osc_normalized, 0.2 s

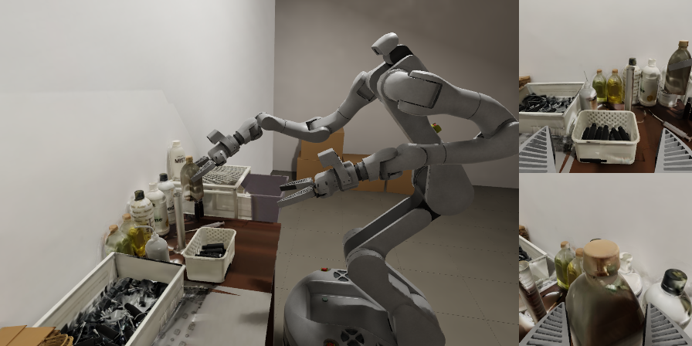R 738 26 244, 69 54 -49, 61 -79 -1, 86. L 342 277 287, 93 3 -36, 2 -100 -2, 119. Camera 283 1220 708, 13 -93 -34, -99 -14 0

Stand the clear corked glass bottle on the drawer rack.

[0.002, -0.148, 0.098, -0.002, -0.003, -0.058, -0.10, 0.000, 0.000, 0.000, 0.000, 0.000, 0.000, -0.98]
